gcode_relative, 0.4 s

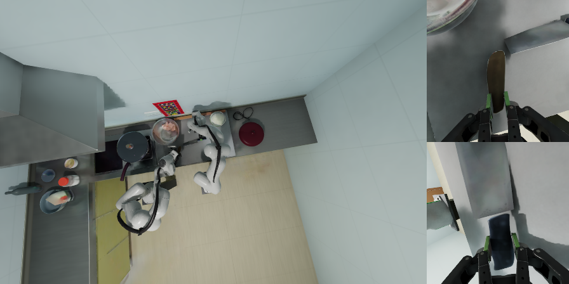R 455 -319 62, -67 0 -75, 75 -4 -67, 41. L 318 -47 101, 27 -16 -95, -8 -99 14, 24. Camera 146 -413 1507, 17 -3 -99, -17 -99 0

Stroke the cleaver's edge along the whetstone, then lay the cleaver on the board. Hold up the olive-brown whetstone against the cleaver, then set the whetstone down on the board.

T1 G91 G1 X-2.2 Y-0.3 Z-2.2 A0.6 B-4.5 C0.0 S0.9
T2 G91 G1 X-8.0 Y-11.3 Z0.9 A0.8 B-2.5 C0.0 S0.2
